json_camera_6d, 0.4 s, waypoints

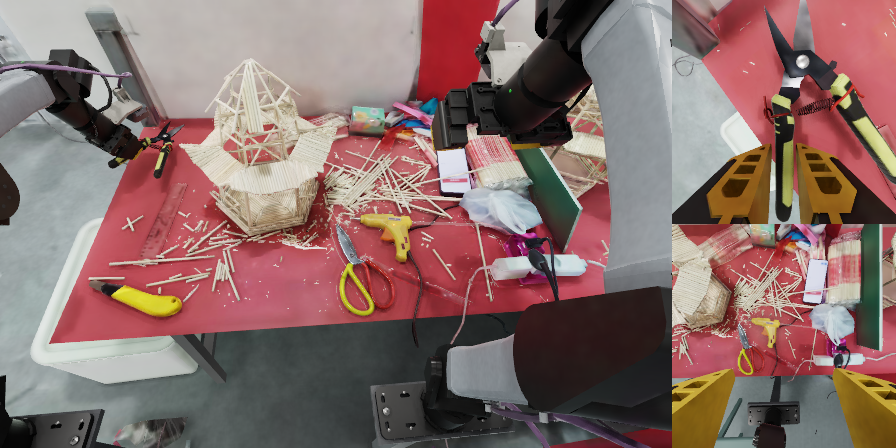R 197 -113 459, -6 20 98, 100 -4 7, 93. L -480 -172 792, 13 28 95, 86 44 -25, 20. Camera 589, 4 -62 -79
{"right": {"position": [0.197, -0.113, 0.459], "rotation": [-0.050, -0.979, 0.197, 0.997, -0.038, 0.065], "gripper": 0.093}, "left": {"position": [-0.480, -0.172, 0.792], "rotation": [0.489, -0.852, 0.185, 0.863, 0.442, -0.245], "gripper": 0.020}}

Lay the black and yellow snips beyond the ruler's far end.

{"right": {"position": [0.197, -0.113, 0.458], "rotation": [-0.050, -0.979, 0.196, 0.997, -0.038, 0.065], "gripper": 0.093}, "left": {"position": [-0.470, -0.155, 0.821], "rotation": [0.514, -0.842, 0.164, 0.835, 0.448, -0.319], "gripper": 0.000}}
